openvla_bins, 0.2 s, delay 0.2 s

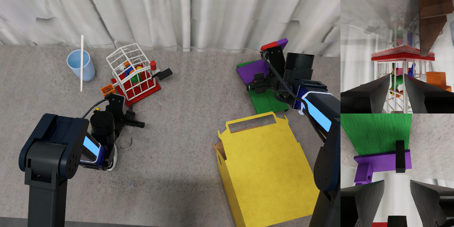R 300 -115 860, -12 -28 95, -98 20 -6, 37. L -145 -30 911, 27 -63 73, -96 -25 13, 25. Camera 873, -2 -39 -92

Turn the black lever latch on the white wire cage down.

128 128 128 128 128 128 115 130 128 128 128 128 128 76
